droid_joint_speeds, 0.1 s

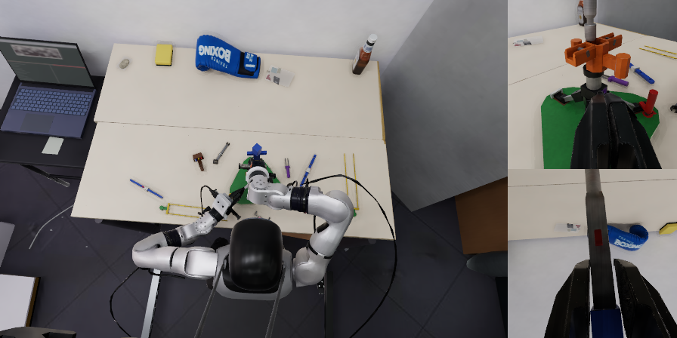R joints -140 -44 98 -21 -8 8 68, 307 15 257, 74 8 -67, -5 100 7, 18. L joints -12 71 -54 -39 -42 -16 21, 245 56 123, 75 -65 -10, -65 -76 0, 0. Camera -13 14 1079, 33 1 -94, 6 -100 1

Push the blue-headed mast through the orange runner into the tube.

[0.01, -0.02, 0.01, 0.01, -0.01, -0.03, -0.01, 1.00, 0.00, 0.00, 0.00, 0.00, 0.00, 0.00, 0.00, 1.00]
